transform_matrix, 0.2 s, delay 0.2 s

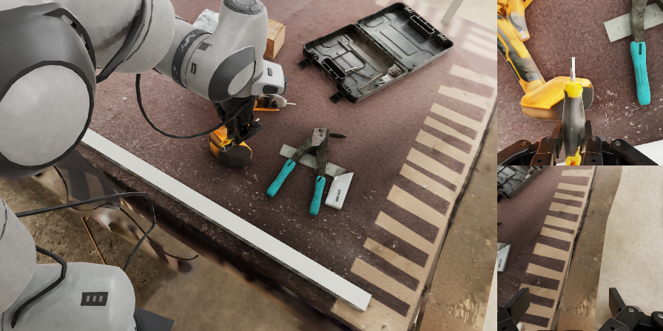R 345 -470 395, 49 -2 -87, -4 -100 1, 88. L 491 132 128, -4 -2 -100, -45 -89 4, 27. Camera -2 0 854, 50 9 -86, 30 -95 7
right matrix: 0.872 -0.036 0.489 0.345 -0.028 -0.999 -0.022 -0.470 0.489 0.006 -0.872 0.395; gripper: 0.088
left matrix: 0.894 -0.447 -0.036 0.491 -0.448 -0.894 -0.022 0.132 -0.022 0.035 -0.999 0.128; gripper: 0.027

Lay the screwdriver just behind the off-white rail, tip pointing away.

left matrix: 0.974 -0.228 0.011 0.419 -0.228 -0.974 0.003 0.067 0.010 -0.005 -1.000 0.063; gripper: 0.000
